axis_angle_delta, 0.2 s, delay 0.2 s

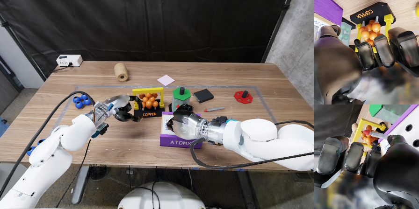R 419 -59 136, 85 -4 -52, -9 -99 -7, 24, tips -21 -143 240, -20 -178 240, -3 -138 146, 20 -138 142, 36 -148 131. L 468 102 115, 16 -64 -75, 99 9 14, 38, tips -32 143 230, -32 189 230, -6 148 137, 11 154 131, 27 162 117. Camera 30 23 631, 68 1 -73, 1 -100 -1

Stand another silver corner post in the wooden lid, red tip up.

right position: -0.4 -4.5 -0.7; rotation: 0.21 0.88 -0.43 16.3; gripper: 2.7; thumb: 0.0 -0.1 0.0; index: 0.0 0.1 0.0; middle: 0.0 0.0 0.0
left gripper: 4.1; thumb: 0.0 0.0 0.0; index: 0.0 -0.1 0.0; middle: 0.0 0.0 0.0; ring: 0.0 0.0 0.0
